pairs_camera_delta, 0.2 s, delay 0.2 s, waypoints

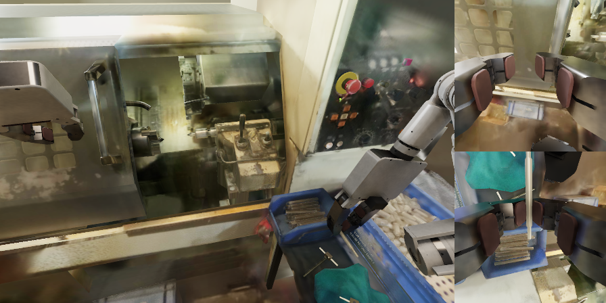R 328 236 650, -26 81 53, -95 -12 -28, 21. L -407 -40 533, -30 19 94, 93 -14 33, 44. Base. Camera 797, 0 -80 -60

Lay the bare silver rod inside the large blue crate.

R: position x=+25 y=-3 z=+4 rotation rx=+3.1 ry=-6.1 rz=-5.0 grip=-1 | L: position x=+1 y=+1 z=+0 rotation rx=+0.0 ry=+0.1 rz=-0.7 grip=+1 | base forward=+0 left=+0 turn_left=+0.0
